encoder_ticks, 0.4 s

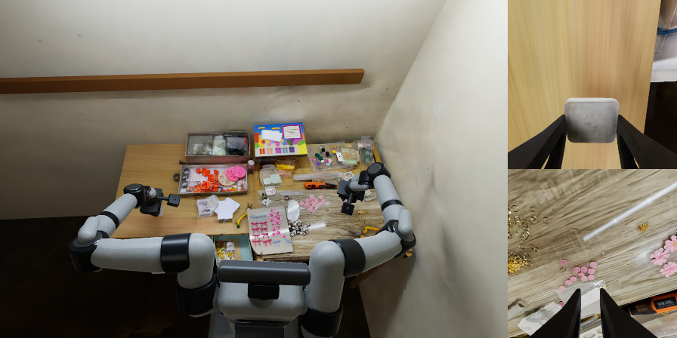R joints -45 52 -41 -69 -62 -66 -46, 454 -354 66, 3 -1 -100, 30 95 0, 15. L joints -44 82 -60 -100 -6 7 -58, 361 421 73, -1 0 -100, -100 -2 1, 41. Camera -156 19 1202, 55 1 -84, 5 -100 1
1538,2644,1585,1262,1338,1302,1530,15,1545,2987,1360,911,1981,2126,1391,41

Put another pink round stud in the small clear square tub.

1610,2628,1670,1301,1232,1274,1589,15,1545,2987,1360,911,1981,2126,1391,35
